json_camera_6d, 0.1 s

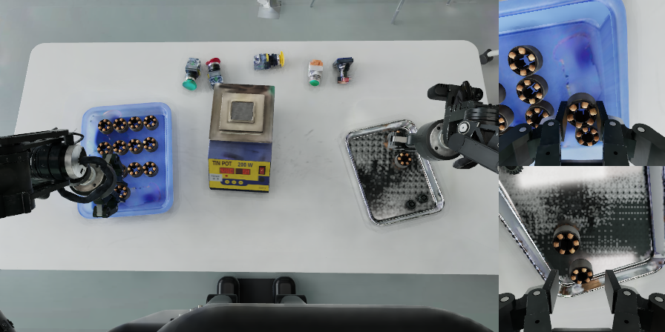R 350 -44 817, 0 2 100, -99 -12 0, 49. L -292 59 834, 4 25 97, -6 97 -25, 34. Camera 859, -3 -28 -96
{"right": {"position": [0.350, -0.044, 0.817], "rotation": [-0.125, 0.992, -0.017, -0.992, -0.125, 0.001], "gripper": 0.049}, "left": {"position": [-0.292, 0.059, 0.834], "rotation": [0.997, 0.051, -0.052, -0.063, 0.966, -0.249], "gripper": 0.034}}

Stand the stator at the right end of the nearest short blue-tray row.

{"right": {"position": [0.357, -0.039, 0.828], "rotation": [-0.109, 0.994, -0.016, -0.994, -0.108, 0.024], "gripper": 0.049}, "left": {"position": [-0.298, 0.063, 0.845], "rotation": [0.999, 0.029, -0.036, -0.037, 0.965, -0.260], "gripper": 0.022}}
